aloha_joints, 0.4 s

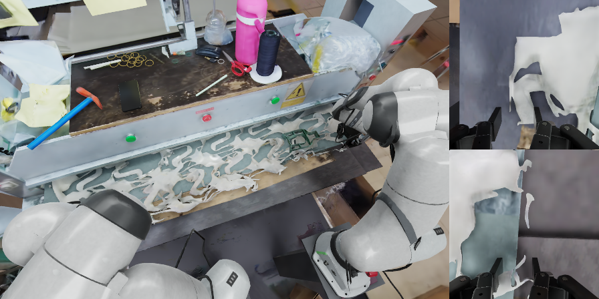R joints -6 30 -28 -128 29 150 27, 426 -565 61, -2 1 -100, -100 -9 2, 40. L joints 35 21 10 -139 -9 158 -44, 330 594 61, -2 -1 -100, 99 10 -2, 44. Camera 79 181 1010, 46 -15 -88, -31 -95 0
[0.613, 0.358, 0.167, -2.432, -0.153, 2.755, -0.771, 0.50, -0.099, 0.524, -0.495, -2.233, 0.508, 2.620, 0.478, 0.46]

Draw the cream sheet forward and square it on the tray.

[0.636, 0.406, 0.140, -2.414, -0.180, 2.809, -0.730, 0.01, -0.119, 0.541, -0.469, -2.229, 0.538, 2.662, 0.453, 0.00]
